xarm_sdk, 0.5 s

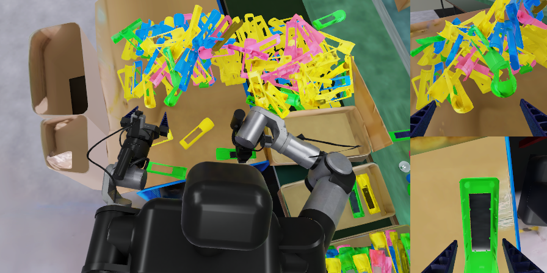R 342 -111 93, 1 -3 -100, -99 -11 0, 55. L 439 228 222, 95 -14 -26, -15 -99 -4, 103. Camera 12 13 1231, 32 1 -95, 6 -100 1
right.set_servo_cartesian([341.5, -111.1, 92.5, -179.8, -1.6, -83.5])
right.set_gripper_position(456)
left.set_servo_cartesian([439.0, 227.8, 221.8, -172.2, -74.5, -16.2])
left.set_gripper_position(850)

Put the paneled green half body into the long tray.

right.set_servo_cartesian([340.7, -108.9, 76.3, -180.0, -3.7, -83.5])
right.set_gripper_position(468)
